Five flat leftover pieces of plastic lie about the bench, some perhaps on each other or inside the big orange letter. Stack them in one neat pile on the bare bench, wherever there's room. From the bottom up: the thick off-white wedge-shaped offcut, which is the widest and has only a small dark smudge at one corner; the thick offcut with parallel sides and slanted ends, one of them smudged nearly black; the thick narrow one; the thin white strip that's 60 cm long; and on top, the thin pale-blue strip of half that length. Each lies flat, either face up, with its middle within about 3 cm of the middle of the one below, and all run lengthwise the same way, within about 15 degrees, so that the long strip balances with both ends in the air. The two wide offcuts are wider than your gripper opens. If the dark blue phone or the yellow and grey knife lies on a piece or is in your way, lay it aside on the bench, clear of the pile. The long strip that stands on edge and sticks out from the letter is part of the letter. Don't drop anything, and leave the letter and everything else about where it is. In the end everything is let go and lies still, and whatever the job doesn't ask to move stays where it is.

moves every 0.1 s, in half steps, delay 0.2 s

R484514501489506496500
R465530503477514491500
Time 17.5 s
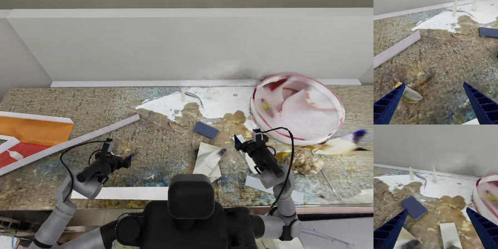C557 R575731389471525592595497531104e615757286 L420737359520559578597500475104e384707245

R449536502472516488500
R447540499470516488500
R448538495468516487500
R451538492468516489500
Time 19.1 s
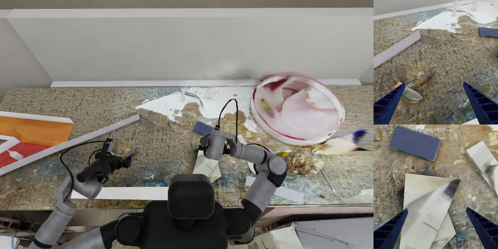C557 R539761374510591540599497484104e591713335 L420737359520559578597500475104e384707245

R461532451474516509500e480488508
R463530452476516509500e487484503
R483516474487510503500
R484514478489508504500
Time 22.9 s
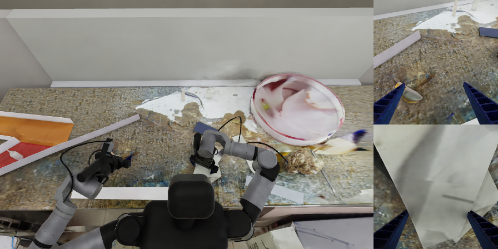C557 R524786356500600500591500458098e586711338 L420737359520559578597500475104e384707245

R500476500
R500464502
R499458504
R499474504
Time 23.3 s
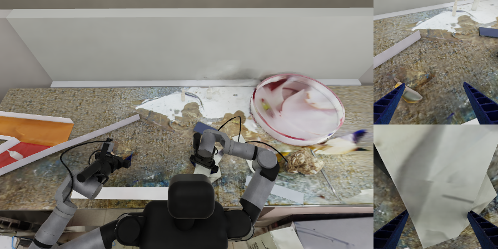C557 R525784356501600499591499458098e585710338 L420737359520559578597500475104e384707245

R497488504
R500496502
hold
hold
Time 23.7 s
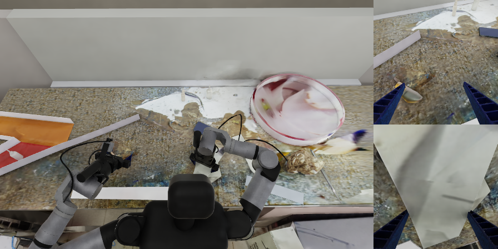C557 R525780356501600500591499458098e585708337 L420737359520559578597500475104e384707245

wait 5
R476502505500490502490
R451504512500478502490
R436504515500472500490
R438502516500472498490
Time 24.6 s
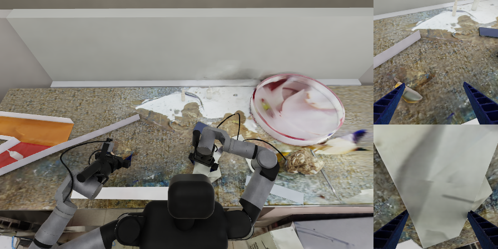C557 R522780357500600500593500462098e582708338 L420737359520559578597500475104e384707245

R438504516500472500490
R436504515500472500490
R436504515500474500490
R435502517500472500490
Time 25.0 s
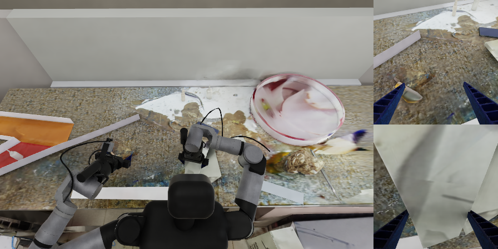C557 R509780360500600500599500483098e569709343 L420737359520559578597500475104e384707245

R439508518500472500490
R438512516502474500490e429498500
R455512511500482500490e445494497
R467508510500488498490
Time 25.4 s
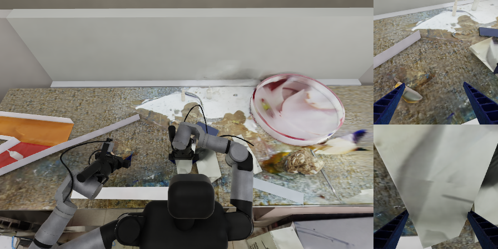C557 R495781363500600500600500504098e555711345 L420737359520559578597500475104e384707245

R478510508500490498490
R479510504502490500490
R483514505502492500490
R483516505500494500490
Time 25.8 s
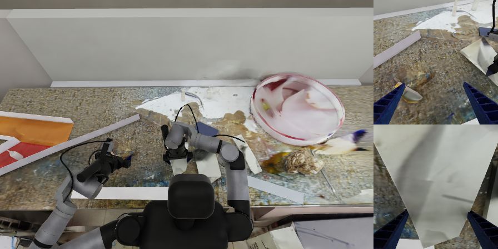C557 R489783365500600500599500514098e546711344 L420737359520559578597500475104e384707245

R489520502
R493524503500498500490
R496522499
R496518499
